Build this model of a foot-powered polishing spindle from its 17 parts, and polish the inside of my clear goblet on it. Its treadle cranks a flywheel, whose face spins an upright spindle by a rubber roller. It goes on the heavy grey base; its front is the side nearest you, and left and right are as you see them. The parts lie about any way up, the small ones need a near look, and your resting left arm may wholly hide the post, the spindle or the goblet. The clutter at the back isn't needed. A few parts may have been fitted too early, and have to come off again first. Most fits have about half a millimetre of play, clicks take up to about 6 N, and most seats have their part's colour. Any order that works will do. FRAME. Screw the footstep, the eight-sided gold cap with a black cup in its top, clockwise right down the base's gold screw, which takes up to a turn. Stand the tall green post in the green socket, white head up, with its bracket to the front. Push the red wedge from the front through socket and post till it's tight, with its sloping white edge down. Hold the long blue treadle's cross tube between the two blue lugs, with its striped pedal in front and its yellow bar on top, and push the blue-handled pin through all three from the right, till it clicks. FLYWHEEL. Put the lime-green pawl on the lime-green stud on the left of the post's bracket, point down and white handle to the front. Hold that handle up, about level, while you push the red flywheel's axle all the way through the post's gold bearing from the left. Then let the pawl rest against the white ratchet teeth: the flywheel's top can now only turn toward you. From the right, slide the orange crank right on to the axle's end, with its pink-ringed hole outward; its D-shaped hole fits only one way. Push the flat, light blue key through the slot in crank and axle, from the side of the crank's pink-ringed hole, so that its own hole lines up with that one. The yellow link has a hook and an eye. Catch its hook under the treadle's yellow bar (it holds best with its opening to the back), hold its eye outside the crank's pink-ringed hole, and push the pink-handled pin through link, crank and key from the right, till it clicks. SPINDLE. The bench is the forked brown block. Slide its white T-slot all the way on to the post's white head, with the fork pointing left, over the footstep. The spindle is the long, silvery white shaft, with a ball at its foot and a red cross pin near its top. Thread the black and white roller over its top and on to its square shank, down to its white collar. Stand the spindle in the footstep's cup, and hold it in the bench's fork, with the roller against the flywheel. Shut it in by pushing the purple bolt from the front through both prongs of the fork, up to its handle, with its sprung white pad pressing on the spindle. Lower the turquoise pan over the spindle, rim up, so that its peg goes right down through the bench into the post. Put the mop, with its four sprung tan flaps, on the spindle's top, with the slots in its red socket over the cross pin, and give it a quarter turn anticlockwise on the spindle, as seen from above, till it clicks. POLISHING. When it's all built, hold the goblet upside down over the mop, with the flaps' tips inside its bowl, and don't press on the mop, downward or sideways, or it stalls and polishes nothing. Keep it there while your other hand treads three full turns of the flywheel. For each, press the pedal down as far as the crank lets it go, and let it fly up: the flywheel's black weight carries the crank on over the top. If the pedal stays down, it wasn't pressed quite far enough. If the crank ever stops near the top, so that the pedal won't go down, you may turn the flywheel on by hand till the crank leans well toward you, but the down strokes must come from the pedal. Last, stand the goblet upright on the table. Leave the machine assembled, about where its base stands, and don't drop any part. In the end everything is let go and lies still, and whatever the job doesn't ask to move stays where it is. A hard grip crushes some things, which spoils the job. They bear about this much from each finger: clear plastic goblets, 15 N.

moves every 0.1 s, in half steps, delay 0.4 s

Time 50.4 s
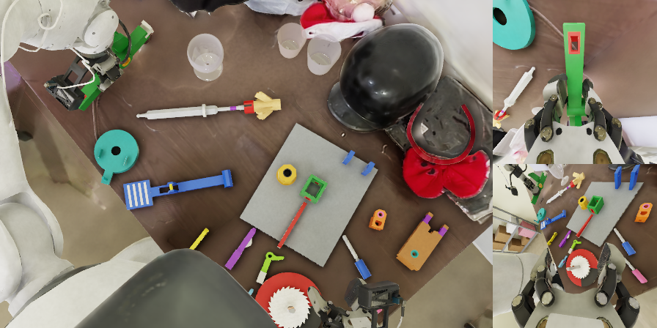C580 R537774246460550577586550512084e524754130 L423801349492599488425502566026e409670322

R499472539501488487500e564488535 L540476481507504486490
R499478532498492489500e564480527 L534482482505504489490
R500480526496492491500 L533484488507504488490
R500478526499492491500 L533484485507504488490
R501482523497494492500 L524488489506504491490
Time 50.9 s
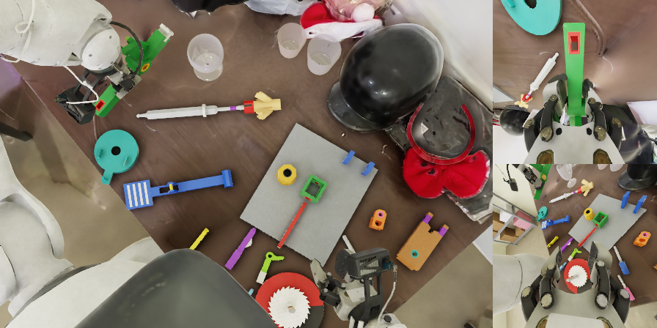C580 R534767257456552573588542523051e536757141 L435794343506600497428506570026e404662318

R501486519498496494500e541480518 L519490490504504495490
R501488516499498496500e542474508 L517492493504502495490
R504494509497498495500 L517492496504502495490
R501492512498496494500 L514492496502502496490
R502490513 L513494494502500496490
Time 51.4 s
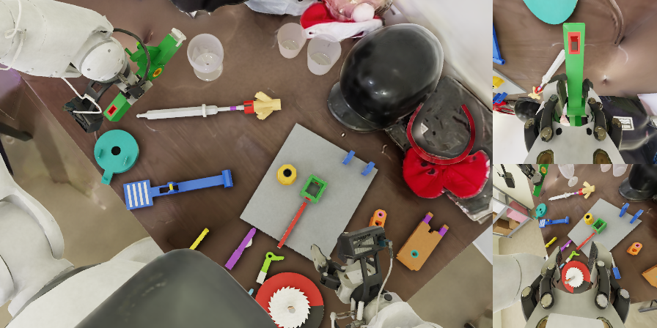C580 R534762263455557569589537528051e547754148 L441791340514599501432509572026e402659315

R502490513499498496500e527480511 L514494496504500495490
R503494508e528476503 L509496496
R504498502 L504498499
hold
hold
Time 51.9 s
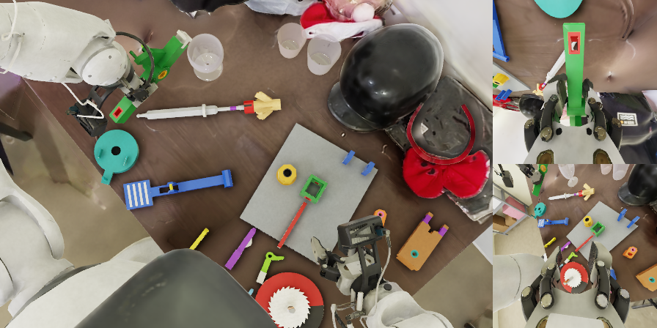C580 R534760266456560567590534529051e552751151 L445789339518598504433509573026e401658315

hold
Re519478492
Re536454486
R503502498e542442484
Re542438484
Re543430486
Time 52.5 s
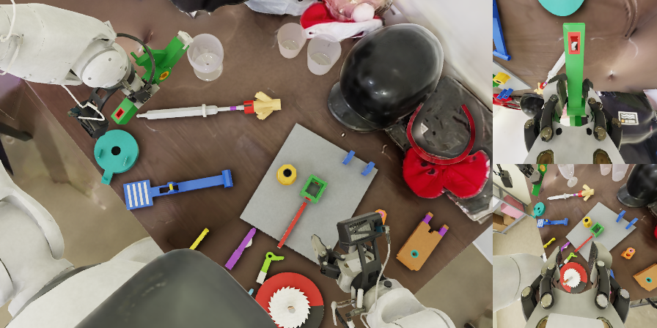C580 R534759267456560567590533529051e556747151 L446789338519598504433510573026e401657314

R504502499e545420485
R506502498e544414487
R509504496e540410488
R511502495e537408490
R512502497e534404494
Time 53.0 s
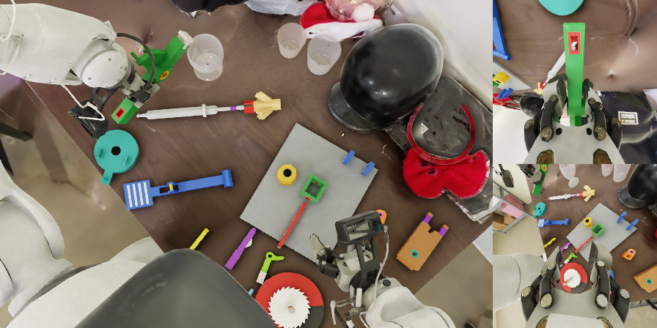C580 R533759267455560566589532531051e564736148 L446789338519598504433510573026e401657314

R512502497e533396500
R512502497e534382504
R512502497e533370510
R517502496e532354512
R522502493499508503500e530340516
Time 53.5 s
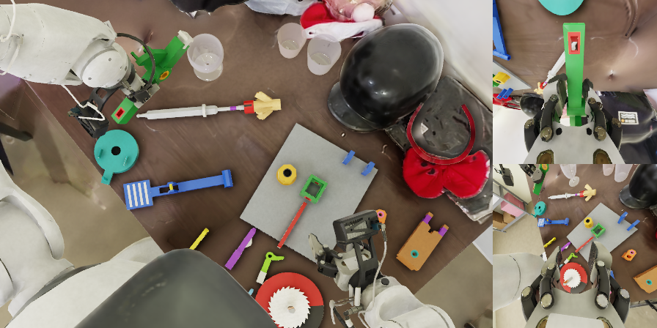C580 R532759267455561566589532531051e571723148 L446789338519598504433510573026e401657314

R528504491499508503500e524342515
R532504491498510501500e519354511
R539504491498512501500e515366504
R544504490498514501500e510380501
R546504489498516501500e507392496
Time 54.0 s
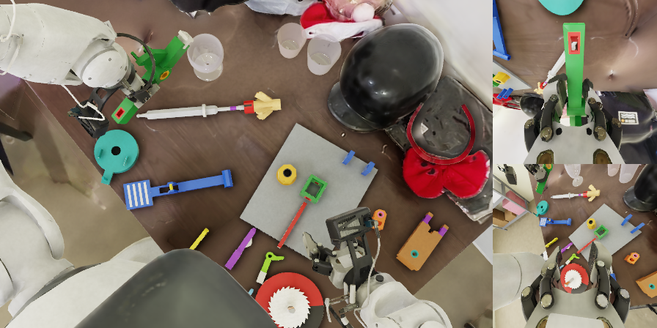C580 R530759268453561564588532534051e575715150 L446789338519598504433510573026e401657314

R548504490498516501500e503406491
R548502490498516501500e499422488
R549502491499516503500
R546500493501516502500
R536500496502514503500e496458486
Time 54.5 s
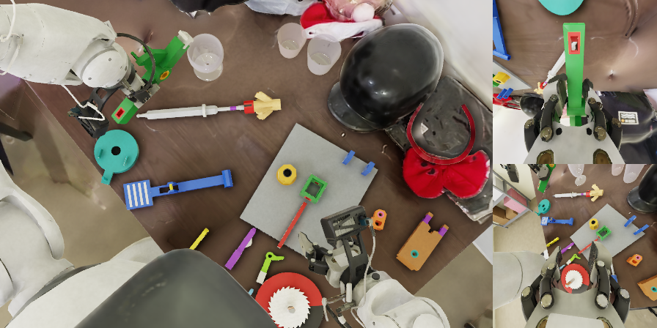C580 R528759268452561563588532536051e577706153 L446789338519598504433510573026e401657314

R526498495501512504500e498460489
R527498494501512504500
R529496497502512503500
R528498496502512503500
R519500497501508502500
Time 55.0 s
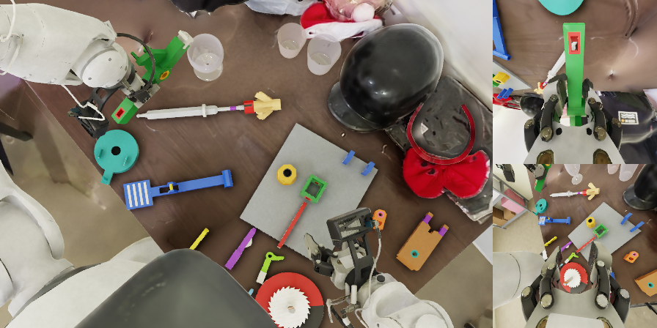C580 R530760268453562563588532534051e577700153 L446789338519598504433510573026e401657314

R512504497499506503500
R506502498
R504502499
hold
R503482522494496492500 L526488488506504491490
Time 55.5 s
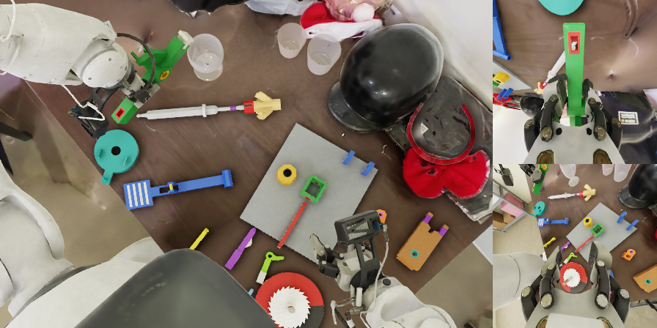C580 R533759267455561566589532531051e577698152 L446789338519598504433510573026e401657314

R501462545489494483500 L552478477511508483490
R499446560491490479500 L562476466510510479490
R499462542494492487500 L541484478507506486490
R502464542494496487500 L541484478506504487490
R500458548489498483500 L554480476511506483490
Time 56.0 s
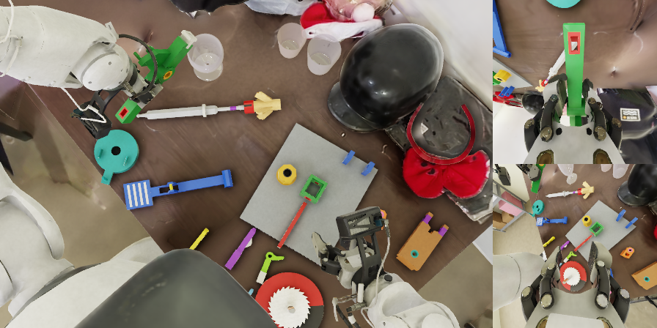C580 R534758269457565563590531529051e578695155 L449787338523597507434510575026e400657314

R495444558488496479500 L564478467511510481490
R496460541493496486500 L543486474506508487490
R496460541494500487500 L541490475506506487490
R498456544487502484500 L553486475511506483490
R492442553488500482500 L563484465511510481490
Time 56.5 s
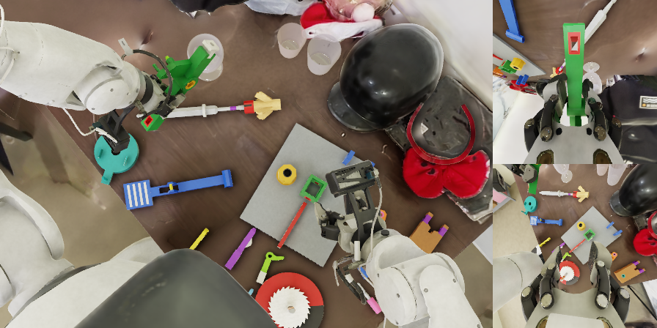C580 R534748281465576554593521531051e579686172 L463782332538591515441512580026e398656313

R495458539494500487500 L543490474506508487490
R490458535495502489500 L540492473504506488490
R487450538488506486500 L554488473509508482490
R480436547490504485500 L565486464510510479490
R486456533495502489500 L540494473504506488490
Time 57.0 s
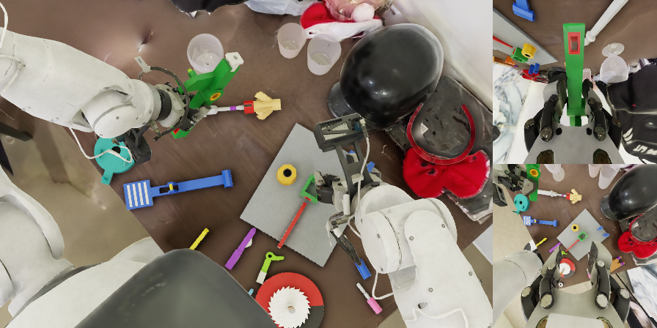C580 R533737292475585546595511529051e574675189 L476778326552583519448513584026e399659315

R494482516 L542494472504506488490
R499498503 L556488472509508482490
L567488463511510481490
L540496473505508489490
L540496473504508488490
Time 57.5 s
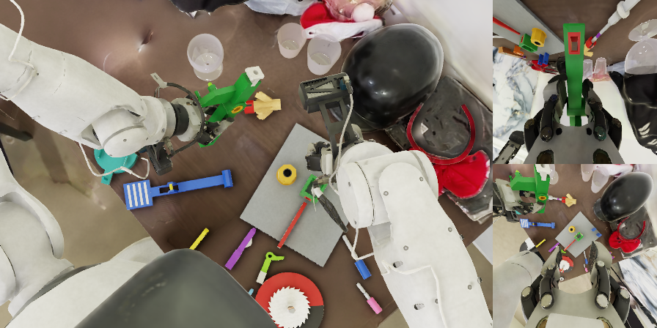C580 R531727300486590541597504526051e566667200 L488775321564574522454513588026e402664318

L556490475509508482490
L566490466510510479490
L541498475507506488490
L541498475507506488490
L556490472508508483490
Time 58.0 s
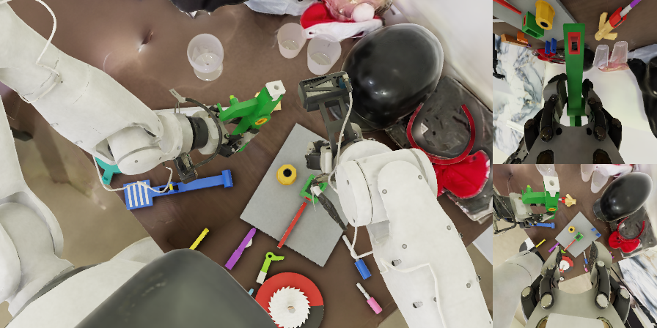C580 R531727300486590541597503526051e566666200 L502772315576561523462512592026e410671322

L563490468508508480490
L542496477506506487490
L533500478503506491490
L534494482505504489490
L532494483505504489490
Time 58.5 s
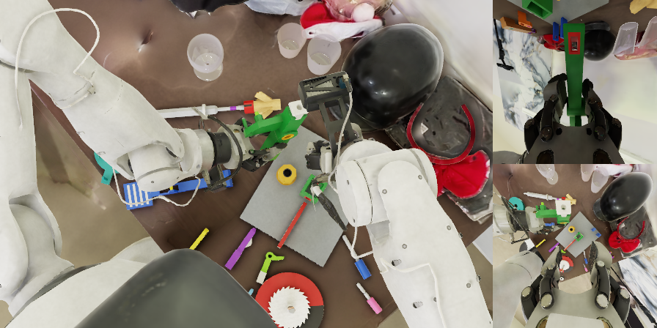C580 R531727300486590541597503526051e566666200 L516769309586546523469510595026e421678325

L526498485503504491490
L521498488503502493490
L517498489501502494490
L515496490501502494490
L514498493502502496490
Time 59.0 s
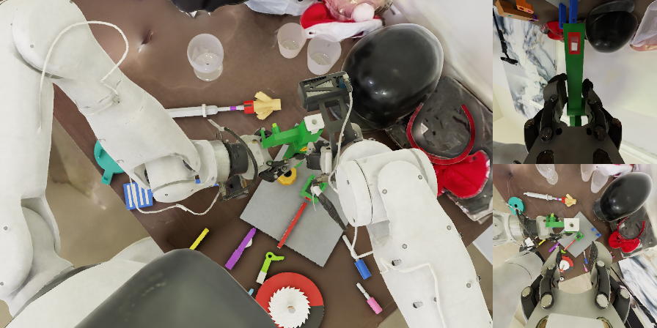C580 R531727300486590541597503526051e566666200 L525767305590537521474508596026e428684326

L514498493502502496490
L513498494502502496490
L510498493
L504498495
hold
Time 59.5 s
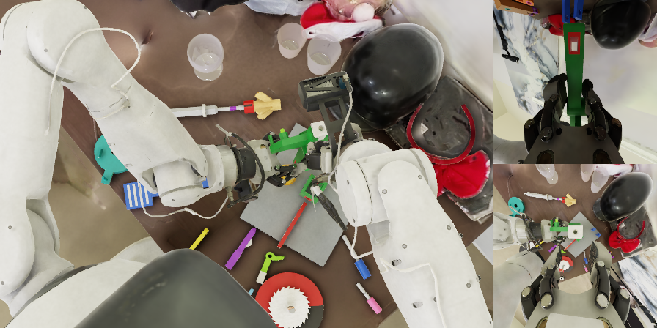C580 R531727300486590541597503526051e566666200 L529767303592532521476507597026e432687326

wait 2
R498516508499502503500
R498530516499504503500
R499530513
R499526510
R498522511
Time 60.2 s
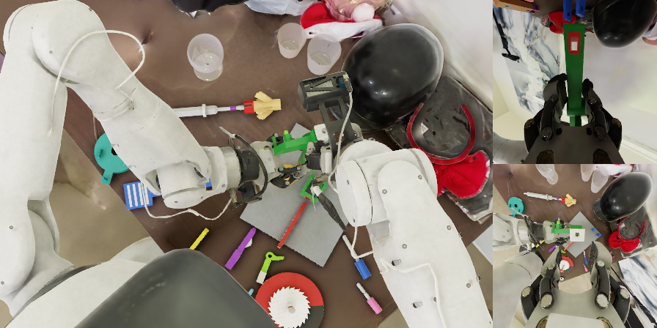C580 R531727300486590541597504525051e566667201 L531766302593531521476507597026e433688326

R496524508
R497518507
R499516506
R501512504
R498512504
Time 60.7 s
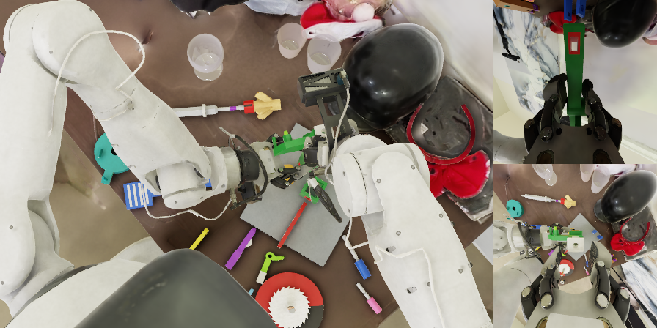C580 R530733303486590541597505524051e566669204 L531766302593531520476507597026e433688326

R499512506
R499514506
R501510504498502501460
R498506501498500501460
R500502500500500500463
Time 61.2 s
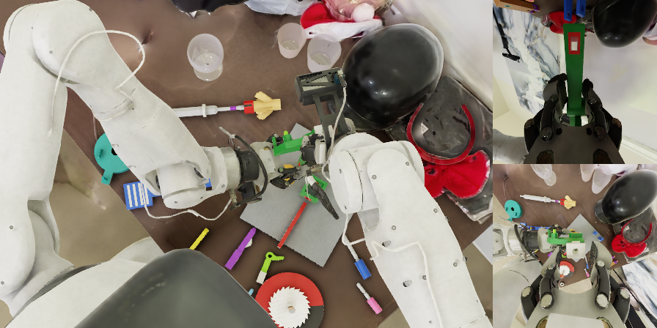C580 R530736305486590541597505524051e565670205 L531766302593531520476507597026e433688326

R500502500500500500468
R500502500500500500468
R500502500500500500468
hold
hold
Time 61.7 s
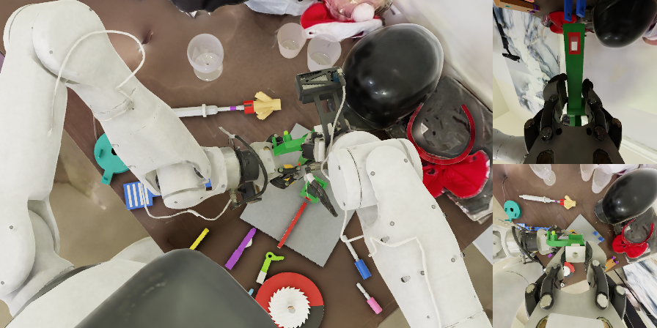C580 R530737305486590540597505524033e565671206 L531766302593531520476507597026e433688326

hold
hold
L501500502501500497514
L501500502501500497510
L500500500500500500508
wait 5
